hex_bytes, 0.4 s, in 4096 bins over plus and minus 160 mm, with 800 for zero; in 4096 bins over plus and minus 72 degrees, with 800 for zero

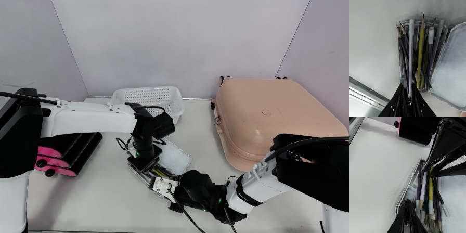R -40 572 264, -79 48 39, 27 -31 91, 0. L -90 538 320, -1 100 -4, 64 3 77, 14. Camera 601, 1 66 75, 100 -2 0

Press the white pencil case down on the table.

8037FE7FF800800800FFF80A7FD8067FD7FC7FFDB1
